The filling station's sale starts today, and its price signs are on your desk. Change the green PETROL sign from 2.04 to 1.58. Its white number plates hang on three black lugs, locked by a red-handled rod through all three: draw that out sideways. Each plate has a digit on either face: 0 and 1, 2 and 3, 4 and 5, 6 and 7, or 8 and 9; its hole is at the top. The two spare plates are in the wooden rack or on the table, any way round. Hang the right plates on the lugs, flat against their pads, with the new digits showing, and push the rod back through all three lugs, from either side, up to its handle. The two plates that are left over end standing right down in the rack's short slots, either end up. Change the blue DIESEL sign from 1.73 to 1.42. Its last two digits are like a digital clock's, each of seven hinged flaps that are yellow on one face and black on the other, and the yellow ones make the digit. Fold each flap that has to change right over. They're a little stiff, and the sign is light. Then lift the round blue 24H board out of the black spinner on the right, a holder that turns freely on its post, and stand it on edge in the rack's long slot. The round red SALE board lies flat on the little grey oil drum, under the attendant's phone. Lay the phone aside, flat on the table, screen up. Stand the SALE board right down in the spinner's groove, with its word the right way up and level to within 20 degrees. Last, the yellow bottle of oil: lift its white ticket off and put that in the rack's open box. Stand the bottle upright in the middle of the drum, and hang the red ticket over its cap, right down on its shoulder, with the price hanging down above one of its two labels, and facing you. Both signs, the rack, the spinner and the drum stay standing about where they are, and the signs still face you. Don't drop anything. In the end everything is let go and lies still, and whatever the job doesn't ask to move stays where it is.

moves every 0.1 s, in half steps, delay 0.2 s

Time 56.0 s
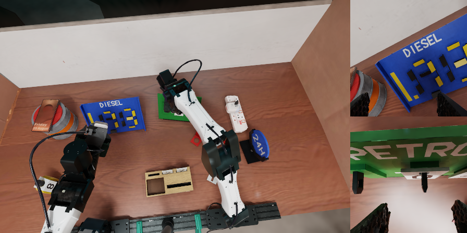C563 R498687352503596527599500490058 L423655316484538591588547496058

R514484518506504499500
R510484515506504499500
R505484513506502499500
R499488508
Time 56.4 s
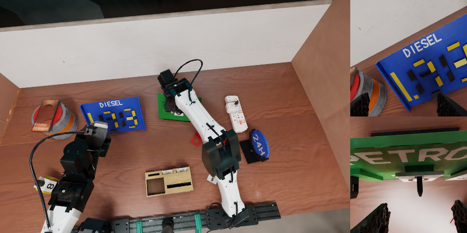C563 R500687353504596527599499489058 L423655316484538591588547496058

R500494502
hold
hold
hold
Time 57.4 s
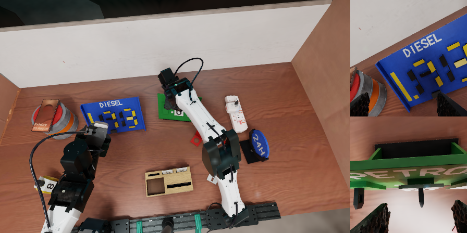C563 R499687356504595531599500488058 L423655316484538591588547496058

R504532504498500502500
R502532502
R502536496
R504538496494500499500
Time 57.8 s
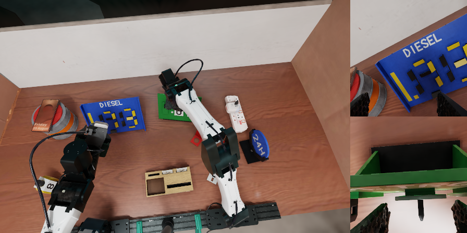C563 R500690358504595531599500487058 L423655316484538591588547496058

R505538494494500499500
R505534492494500499500
R505528490494500499500
R503522492494498499500
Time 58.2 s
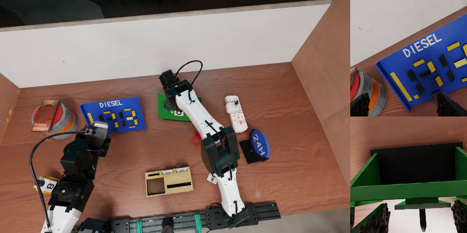C563 R500692358504595532599500487058 L423655316484538591588547496058

R503522492494498499500
R503520492
R503518492
R501512494
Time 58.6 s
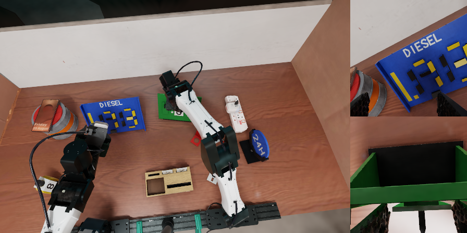C563 R500694358504595531599500487058 L423655316484538591588547496058

R498506498
hold
hold
hold
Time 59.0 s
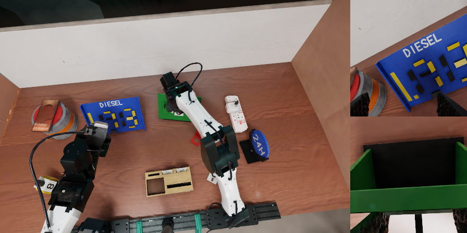C563 R501695357504596529599499487058 L423655316484538591588547496058

hold
R500500500500502500477
R500500500500502500477
R500500500500502500489
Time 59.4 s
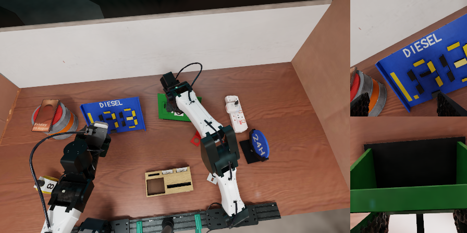C563 R500695357504596529599500488052 L423655316484538591588547496058

R500500500500502500492
R500500500500502500492
R500500500500500500492
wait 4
R498484500504502500490 L486496502489510505500
R494468499508502503490 L471490505479518512500
R491464491508502503490 L479484504474532513500
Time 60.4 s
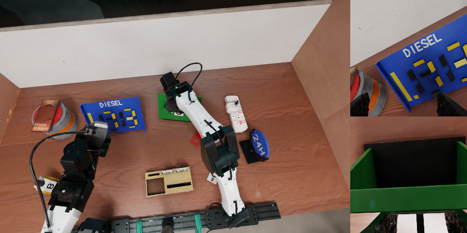C563 R500696357504596529599500488043 L422655316484539591588547496058

R490462483508502503490 L504484500473546509500
R492458477508502501490 L527492491474554503500
R495456471508500501490 L540494484476558499500
R490452463508500501490 L555494478481562494500
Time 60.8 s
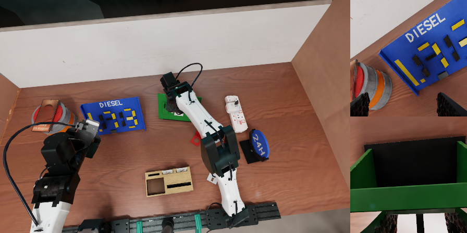C563 R500695357504596529599500486043 L415655314489554583585548479058

R491450457506500501490 L561492472483562490500
R487440438502488502490 L568490467485562486507
R482430424499474506490 L573486462488560483507
R480432440501474506490 L557486476496544485500
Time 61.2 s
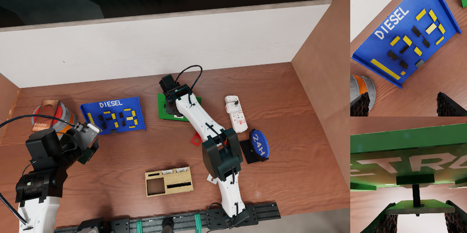C563 R500694352504596529599500486043 L420655309512568573578539451059

R470424444503464510490 L559482474498544482500
R464426440503456512490 L564484463494546477500
R459428429500446514490 L574480452493550471505
R454422427502442516490 L578472448495552467505
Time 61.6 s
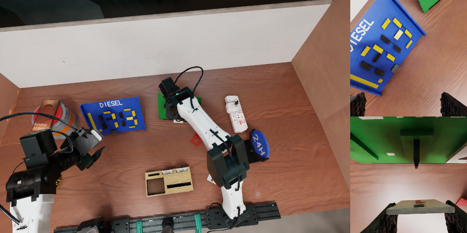C563 R499689344500597526600501497043 L428654302532572562568528433064

R453422429502440518490 L580466446500550462505
R453426429504438519490 L580462448505548458500
R453432429504438519490 L578468446507544454500
R454434427504436519490 L576474444507540451500
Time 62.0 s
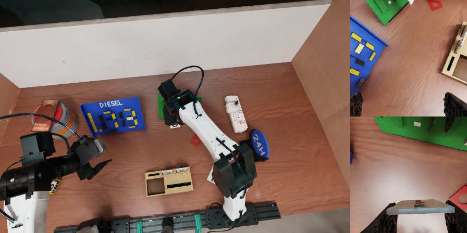C563 R495682335489597522598507520043 L438653292555570546555511417071

R454432427506436521490 L574488468509530457500
R456432427508438523490 L574504490508520463500
R458432425510438523490 L557506496503512472500
R458432425510438523490 L538506484490506477500
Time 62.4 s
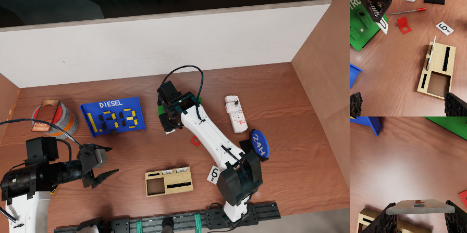C563 R490677327476596517588514545043 L448650287573557538542506409071

R458432425510438523490 L524504484488504483500
R458434425511438525490 L519504488491504487500
R460432425513438528490 L517506490493506489500
R462430423513438528490 L515506490493506489500
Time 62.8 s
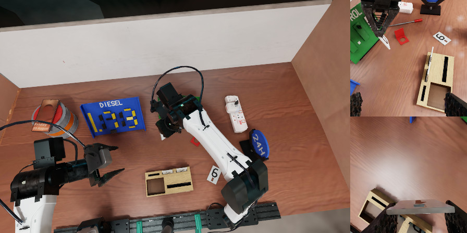C563 R485672319465593510572520567043 L452650287577552537540504409071

R462430421515438528490 L513506491495504491500
R462432423515440530490 L509504495496504496500
R464436424515440530490 L504502496
R466440426515440530490
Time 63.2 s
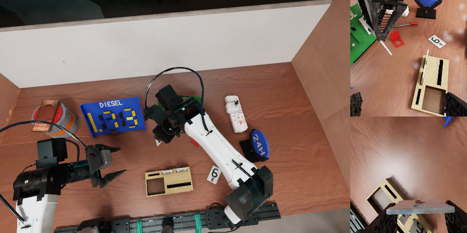C563 R481666312454589503550523584043 L454651286580549534539500408071

R466444426515442530490
R466444426515442532490
R466440426514442534490
R468438426516442536490
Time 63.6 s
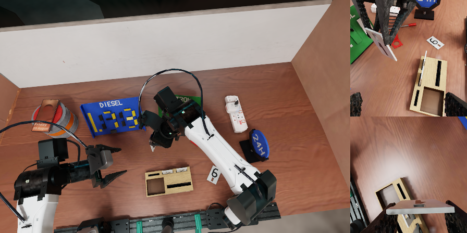C563 R476662305445584495525523594043 L454651286581549534538500408071

R470434428518444538490
R471432431518448538490
R478438439517458532490
R482440446517462530490
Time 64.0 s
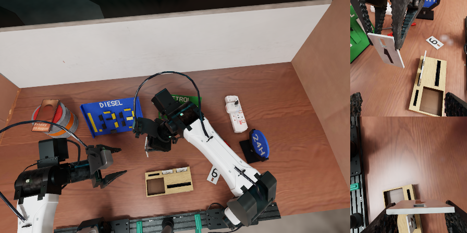C563 R472658299438577485500519598043 L454651286581549533538499408071

R483442450515466530490
R483442452515468530490
R485444456513472528490
R484446458513472528490
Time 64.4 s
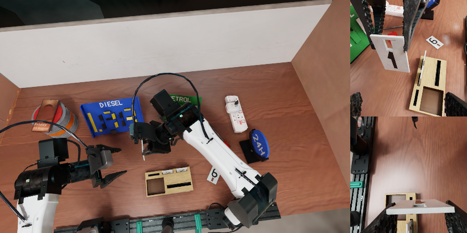C563 R469656295434572479484514598043 L454651286581549533538499408071

R482448460513474528490
R480448462515472528490
R480450462513474526490
R486454466510478521490
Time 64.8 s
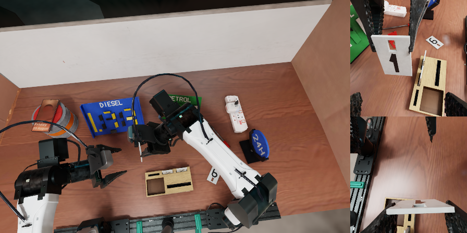C563 R468654294431568475474508596043 L454651286581549533538499408071

R487456470508484519490
R489458475506488517490
R491460475506490515490
R491462475507490513490
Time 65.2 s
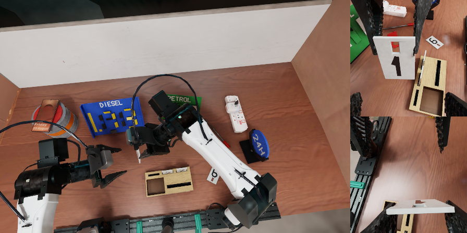C563 R467653292429565473468505595043 L454651286581549533538499408071

R493462475505490513490
R494464479505492513490
R497466488505496511490
R499472492505498507490
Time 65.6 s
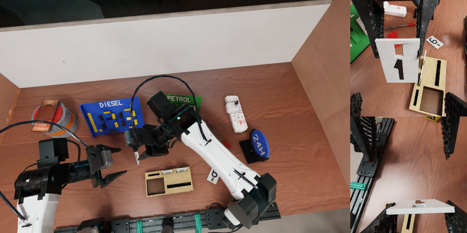C563 R466652290429564471465504594043 L454651286581549533538499408071

R500484496
hold
R500506502
R500506502
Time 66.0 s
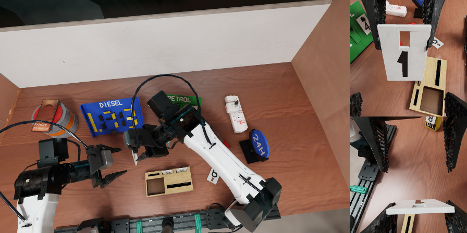C563 R465647289426561471463500593043 L454651286581549533538500408071

R500506502
R500506502
R500506502
R500506502
R500504502
R500504502
R500504502
R500504502 L512506505
R500504502 L523512511502498502500
R500504502 L519514508
R500504502 L518524498488494499500
L516526500486494497500
